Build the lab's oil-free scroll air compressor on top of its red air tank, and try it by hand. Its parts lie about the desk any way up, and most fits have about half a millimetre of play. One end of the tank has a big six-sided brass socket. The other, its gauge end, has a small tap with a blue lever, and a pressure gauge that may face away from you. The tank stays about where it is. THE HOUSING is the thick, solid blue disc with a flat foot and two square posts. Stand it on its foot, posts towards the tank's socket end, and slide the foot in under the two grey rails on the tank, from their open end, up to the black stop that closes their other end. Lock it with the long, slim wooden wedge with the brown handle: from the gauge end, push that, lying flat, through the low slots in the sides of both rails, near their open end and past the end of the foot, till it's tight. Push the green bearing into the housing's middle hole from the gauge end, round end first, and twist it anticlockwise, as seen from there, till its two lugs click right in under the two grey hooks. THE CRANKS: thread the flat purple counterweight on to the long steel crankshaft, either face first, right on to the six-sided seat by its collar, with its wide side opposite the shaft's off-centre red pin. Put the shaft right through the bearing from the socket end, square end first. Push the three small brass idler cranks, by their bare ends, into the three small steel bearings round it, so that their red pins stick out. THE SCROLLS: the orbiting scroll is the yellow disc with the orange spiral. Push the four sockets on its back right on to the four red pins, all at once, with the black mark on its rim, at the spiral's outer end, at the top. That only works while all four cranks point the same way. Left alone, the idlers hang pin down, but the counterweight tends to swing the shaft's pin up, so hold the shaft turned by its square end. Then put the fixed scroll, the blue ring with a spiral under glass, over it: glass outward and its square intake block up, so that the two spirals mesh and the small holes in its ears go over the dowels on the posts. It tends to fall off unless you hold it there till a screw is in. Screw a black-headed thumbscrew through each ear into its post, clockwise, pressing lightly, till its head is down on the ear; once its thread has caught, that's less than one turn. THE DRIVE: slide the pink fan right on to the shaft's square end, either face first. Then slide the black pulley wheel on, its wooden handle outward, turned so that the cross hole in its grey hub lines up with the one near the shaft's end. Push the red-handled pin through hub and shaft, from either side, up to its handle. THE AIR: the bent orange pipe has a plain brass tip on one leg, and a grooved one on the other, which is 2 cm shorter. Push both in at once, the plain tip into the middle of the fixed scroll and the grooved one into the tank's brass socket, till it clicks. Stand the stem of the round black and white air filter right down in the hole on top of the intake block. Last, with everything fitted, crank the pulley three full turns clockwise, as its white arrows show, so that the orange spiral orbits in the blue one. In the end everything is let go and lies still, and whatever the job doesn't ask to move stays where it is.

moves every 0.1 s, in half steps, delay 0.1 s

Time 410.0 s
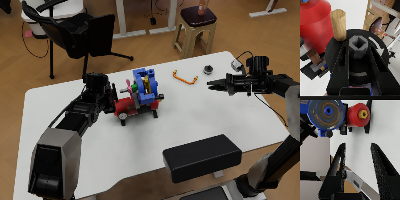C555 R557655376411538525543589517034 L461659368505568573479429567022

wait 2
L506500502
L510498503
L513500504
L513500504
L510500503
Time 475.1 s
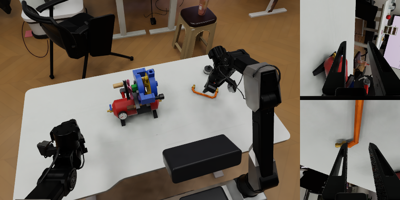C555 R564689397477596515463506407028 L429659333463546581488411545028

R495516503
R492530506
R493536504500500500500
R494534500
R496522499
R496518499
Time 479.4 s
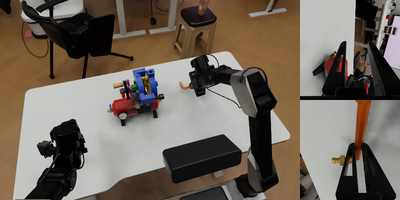C555 R548694406481585549538553424010 L429659333463546581488411545028

R476486503525474485492
R476484503527474485492
R475484501527474485492
R476482497526476483492
R478482496526476483492
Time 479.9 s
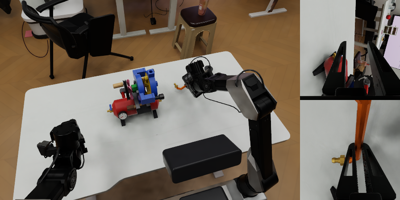C555 R543693406480577561560558445010 L429659333463546581488411545028

R476480495528476483492
R479480494528476483492
R478480491527476481492
R478478489527478481492
R479476487528480481492
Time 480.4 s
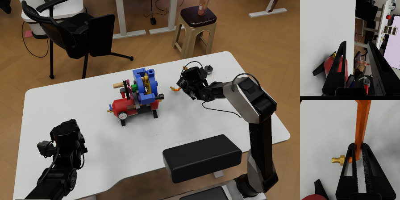C555 R537690404478565573581554476010 L429659333463546581488411545028

R480474484528480481492
R482474482528480481492
R483472480528480481492
R483474478529482479492
R484472476527484479492
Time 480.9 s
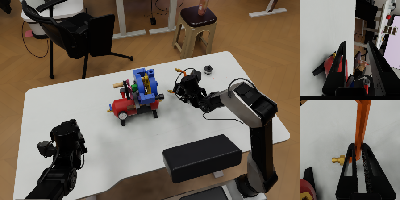C555 R534687401476553581591542500010 L429659333463546581488411545028

R485470475527484479492
R487466473529484479492
R488466469531486480492
R487468465530488478492
R486468462530488478492
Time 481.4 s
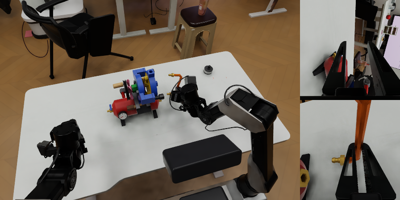C555 R530682393474537589596516522010 L429659333463546581488411545028

R485468466524490482492
R488472471519492487492
R489476480515496492492
R487482488509498498492
R485488494
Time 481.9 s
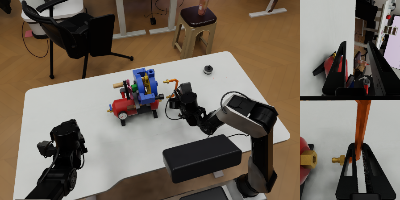C555 R527678387472528592596501529010 L429659333463546581488411545028

R485490495
R484488497
R482490497
R484490497504500501492
R490492499
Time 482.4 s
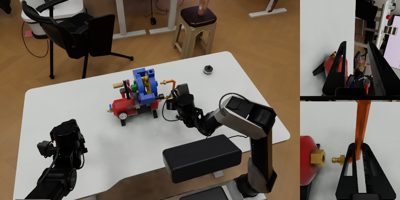C555 R524677386472528592596500529010 L429659333463546581488411545028

R496490501
R499488504
R499488504
R499488504
R499488504
R499490502
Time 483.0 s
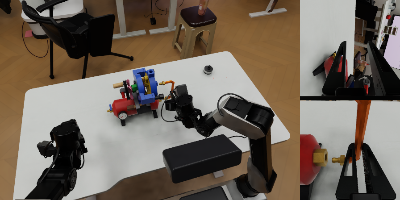C555 R524678385472527592596500530010 L429659333463546581488411545028

R499492502
R500494500
hold
hold
hold
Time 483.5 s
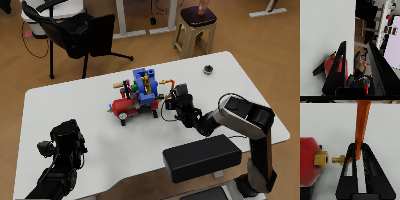C555 R523676386472526592596500529010 L429659333463546581488411545028

hold
R494502500498502499492
R488502498496504501492
R486502498
R492504498
R498506499
